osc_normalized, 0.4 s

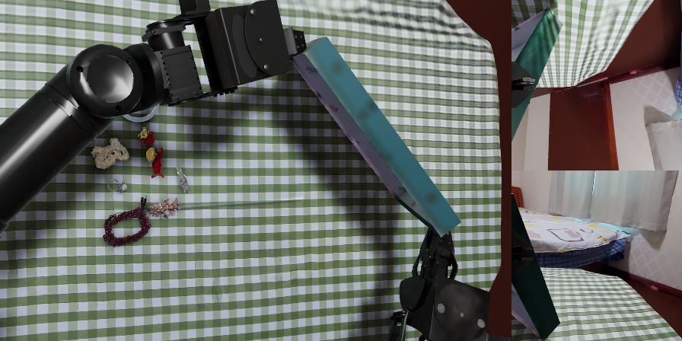R 219 -321 201, 89 -36 -27, -31 -3 -95, 0. L 506 -72 207, 32 -88 -36, -1 -38 93, 0. Camera 300 204 867, 3 -31 -95, 0 -95 31

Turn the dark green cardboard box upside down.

[0.053, -0.061, -0.170, -0.062, -0.057, 0.031, 1.00, 0.033, -0.057, -0.158, -0.070, -0.069, 0.018, 1.00]
